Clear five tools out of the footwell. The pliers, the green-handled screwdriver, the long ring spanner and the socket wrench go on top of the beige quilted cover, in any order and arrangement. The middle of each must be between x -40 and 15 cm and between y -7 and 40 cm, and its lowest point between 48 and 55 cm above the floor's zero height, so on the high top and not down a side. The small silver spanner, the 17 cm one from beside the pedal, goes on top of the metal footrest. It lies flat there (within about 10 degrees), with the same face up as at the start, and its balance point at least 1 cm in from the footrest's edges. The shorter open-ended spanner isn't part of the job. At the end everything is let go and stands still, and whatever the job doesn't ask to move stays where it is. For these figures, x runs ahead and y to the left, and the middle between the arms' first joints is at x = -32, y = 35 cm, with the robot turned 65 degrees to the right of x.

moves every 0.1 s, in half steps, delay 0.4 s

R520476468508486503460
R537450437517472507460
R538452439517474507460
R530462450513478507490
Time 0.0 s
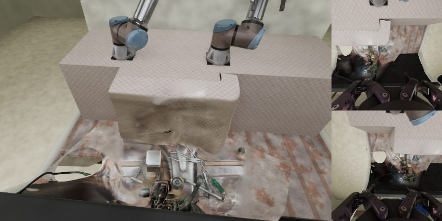C544 R412552444495586450600500491087 L589557425497589454599497488087

R518476469508488503469
R509488483504494502483
R503494492
R502496496
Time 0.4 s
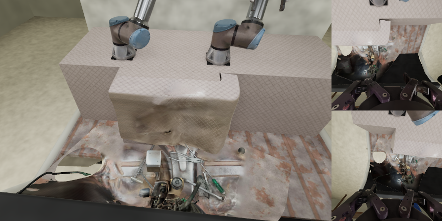C544 R415549440497588453600502498078 L589557425497589454599497488087

hold
hold
hold
hold
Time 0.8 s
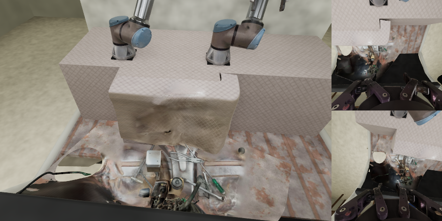C544 R417546436498590456600503503047 L589557425497589454599497488087

hold
R500502498
R499506488502496500500
R500514470506492500500
R500524446508486499500
R500534420512480499500
R506550393516474501500
R514568369520468501500
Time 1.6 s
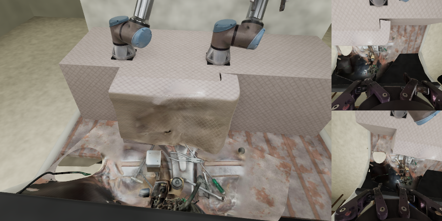C544 R417546435499590456600503503047 L589557425497589454599497488087

R529590345524462500500
R547614324526458502500
R570642306530452502500
R561618347522462502500
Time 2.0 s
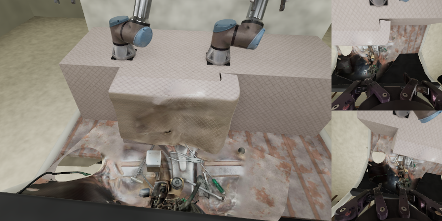C544 R417550427502592461599503511047 L589557425497589454599497488087

R582642341524460504500
R608670336527456506500
R592642369522464504500
R622678359525458506500
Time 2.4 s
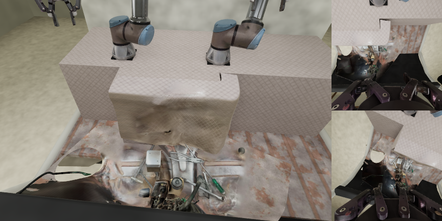C544 R420560410507595470597501525047 L589557425497589454599497488087

R654716358527454508500
R630680388523462506500
R666722389525456508500
R627668422519466507500
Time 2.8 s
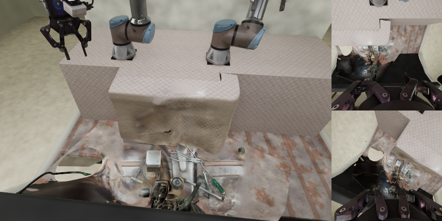C544 R432580389510598483590498543047 L589557425497589454599497488087

R663714426521460508500
R627666448517470507500
R667720451521460510500
R630670468515470509500
